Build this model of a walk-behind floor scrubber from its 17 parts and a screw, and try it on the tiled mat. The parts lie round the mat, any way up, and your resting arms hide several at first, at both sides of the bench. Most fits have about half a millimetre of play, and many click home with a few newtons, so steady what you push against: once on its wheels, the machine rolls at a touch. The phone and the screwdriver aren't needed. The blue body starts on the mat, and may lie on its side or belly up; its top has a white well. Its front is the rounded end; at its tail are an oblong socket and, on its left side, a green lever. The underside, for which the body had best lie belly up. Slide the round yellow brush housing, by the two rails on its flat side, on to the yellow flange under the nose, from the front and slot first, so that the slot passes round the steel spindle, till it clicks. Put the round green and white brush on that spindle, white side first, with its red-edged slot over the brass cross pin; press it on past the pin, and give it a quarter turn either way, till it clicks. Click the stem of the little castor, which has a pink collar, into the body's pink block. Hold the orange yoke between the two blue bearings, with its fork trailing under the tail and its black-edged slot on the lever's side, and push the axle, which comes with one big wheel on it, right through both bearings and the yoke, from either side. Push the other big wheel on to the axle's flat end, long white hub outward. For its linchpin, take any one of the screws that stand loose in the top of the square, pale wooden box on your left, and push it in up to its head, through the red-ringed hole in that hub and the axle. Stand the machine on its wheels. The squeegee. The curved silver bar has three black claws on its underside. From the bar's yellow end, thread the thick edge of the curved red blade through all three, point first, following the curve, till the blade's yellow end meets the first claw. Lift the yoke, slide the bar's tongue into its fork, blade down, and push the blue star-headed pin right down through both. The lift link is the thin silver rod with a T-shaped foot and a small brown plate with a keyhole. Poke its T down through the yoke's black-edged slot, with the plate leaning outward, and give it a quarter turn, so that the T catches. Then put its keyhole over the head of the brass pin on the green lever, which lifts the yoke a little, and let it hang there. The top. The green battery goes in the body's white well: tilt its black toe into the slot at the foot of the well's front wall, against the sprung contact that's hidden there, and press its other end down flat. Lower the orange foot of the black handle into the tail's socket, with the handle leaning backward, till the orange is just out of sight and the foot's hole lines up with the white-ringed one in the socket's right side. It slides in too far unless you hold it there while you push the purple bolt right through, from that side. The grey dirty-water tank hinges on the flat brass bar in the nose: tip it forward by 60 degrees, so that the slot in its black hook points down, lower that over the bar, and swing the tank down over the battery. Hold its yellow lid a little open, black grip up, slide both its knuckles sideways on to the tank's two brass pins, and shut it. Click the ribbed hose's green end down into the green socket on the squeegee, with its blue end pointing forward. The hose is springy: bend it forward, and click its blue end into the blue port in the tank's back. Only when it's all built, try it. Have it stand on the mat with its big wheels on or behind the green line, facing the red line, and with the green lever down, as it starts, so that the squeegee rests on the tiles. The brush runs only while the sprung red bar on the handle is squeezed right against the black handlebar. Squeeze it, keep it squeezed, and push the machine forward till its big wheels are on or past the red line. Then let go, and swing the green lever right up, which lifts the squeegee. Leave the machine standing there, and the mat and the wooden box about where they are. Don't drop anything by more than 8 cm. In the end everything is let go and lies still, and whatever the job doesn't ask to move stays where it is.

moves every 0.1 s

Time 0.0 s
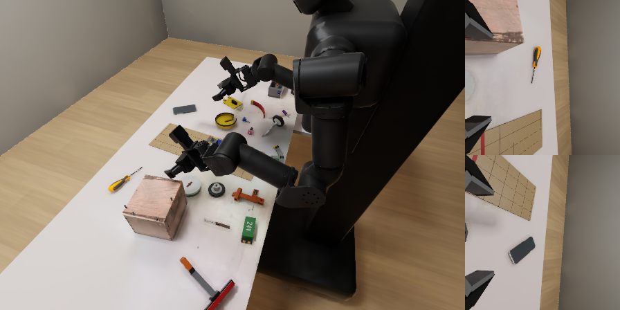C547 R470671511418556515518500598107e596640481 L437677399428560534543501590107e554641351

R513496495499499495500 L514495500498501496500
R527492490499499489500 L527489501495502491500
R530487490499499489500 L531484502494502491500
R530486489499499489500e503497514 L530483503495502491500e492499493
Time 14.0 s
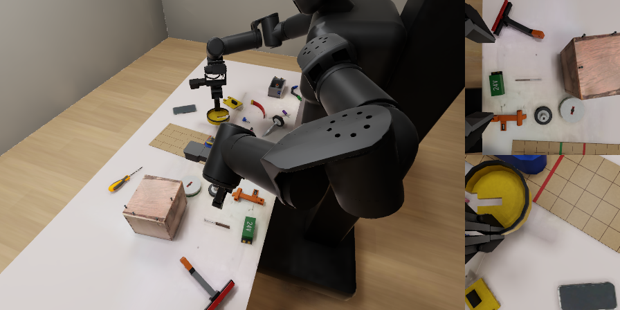C547 R476689503500600500489500599006e539602521 L490659352486599505535500594100e534559292

R489495475501514500494 L506513534502501502500
R489495469499514500494 L505513534502501503500
R491496469499514500494 L506512534502501503500
R490496469499514500494 L507512534502501502500
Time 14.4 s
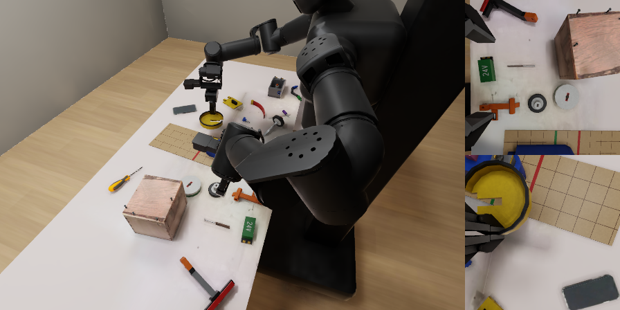C547 R471686492499600501511499599006e538606516 L491664365481598507536500593100e526567294

R491496468499513500494 L506512534502501503500
R490494467499513500494 L505513533502501503500
R491494467499514500494 L506513533502501502500
R490494467499514500494e497504491 L506513533502501502500
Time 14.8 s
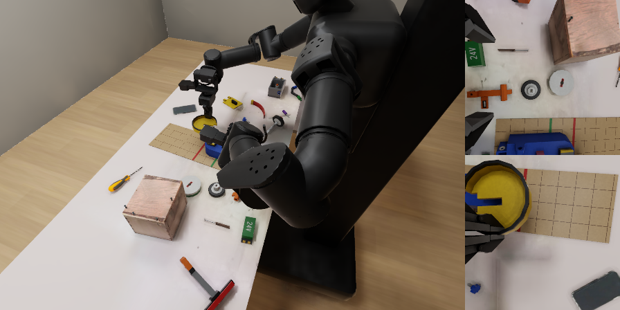C547 R467684480500600500532500595006e537611510 L492669379476597510537500593100e517578299

R491495466499513500494e495502491 L505513533502501503500
R495506479501507500494 L505513533501501503500
R500519486499502500494 L506513533501501503500
R503527496 L505512534502501503500
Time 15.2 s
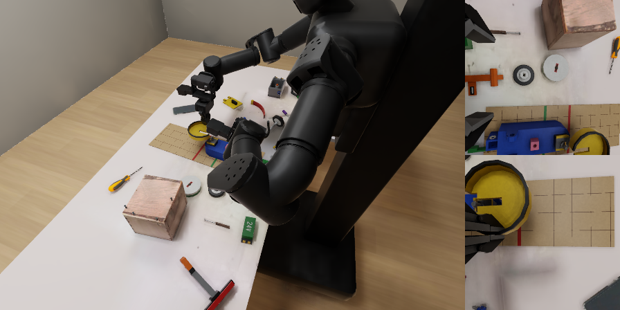C547 R465688472499600500541501591006e536612507 L493674393471595512538500592100e510591307

R504527498 L505513533502501502500
R503515498e498498500 L505513533502500503500e494535523
R503505498e498495503 L505513532501500503500e497535524
R499499502 L506513533502500502500
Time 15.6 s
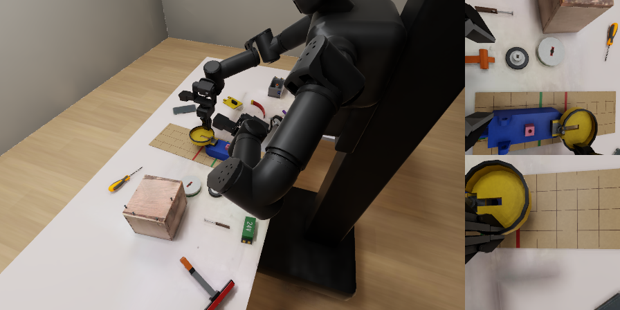C547 R466693471500600500541500591006e535612506 L495679406466593514539500592100e506604316

L503512533502500503500
L504512532501501503500
L504512533501501503500
L504513533502500503500
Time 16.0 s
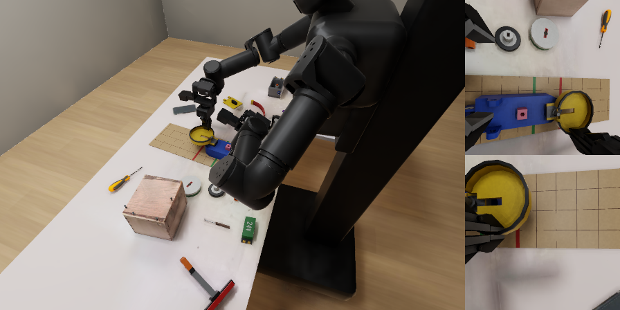C547 R466693471500600500541500591006e535611506 L496683420461591517540500592100e505614328

L505513533502500503500
Re498494505 L505513532501501503500
Re498493505 L504512532501501503500
R500499502 L502508518
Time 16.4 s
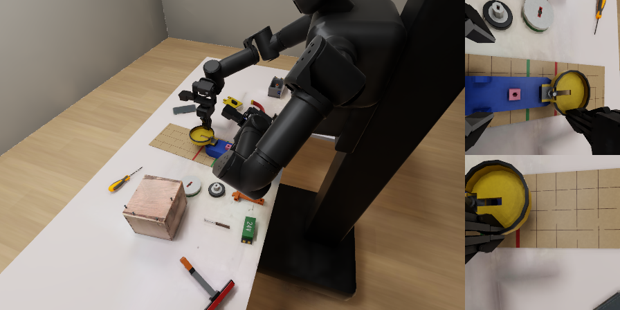C547 R466693471500600500541500591006e534610507 L497688433458588519541500591100e505622340

L503508515501500501500
L502509518501500502500
L504509520
L502506511500500501500e507509510
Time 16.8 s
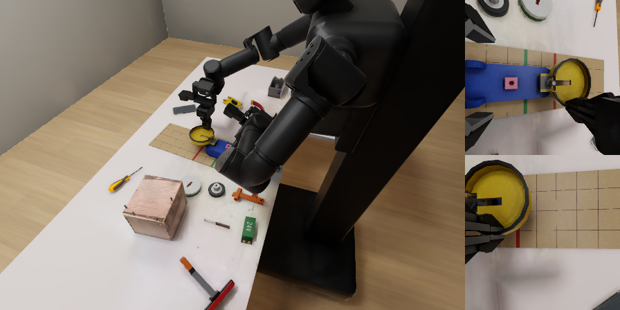C547 R466693471500600500541500591006e534610507 L498691439456587520542500591100e506625346

L501507506e508507505
L501510504
Re498494503 L501510504
Re497494504 L501508503
